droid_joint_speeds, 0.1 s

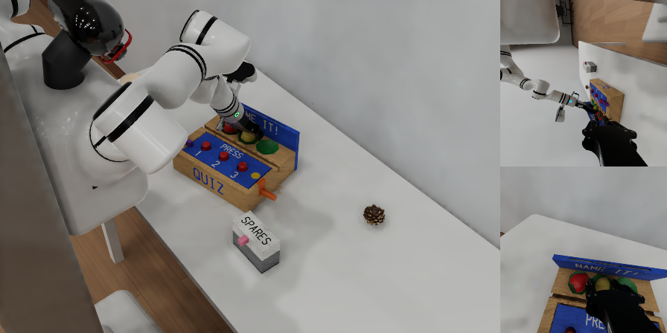R joints 108 114 -20 56 79 -24 -82, 449 63 91, 51 17 -84, 31 -95 0, 51. L joints 9 -88 103 43 38 89 53, 245 250 162, 54 -81 -23, 1 29 -96, 17. Camera -260 -773 1032, 46 55 -70, 76 -65 0

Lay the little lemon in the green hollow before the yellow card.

[-0.02, 0.00, 0.00, -0.01, -0.01, 0.01, 0.00, 0.17, 0.00, 0.00, 0.00, 0.00, 0.00, 0.00, 0.00, 0.71]
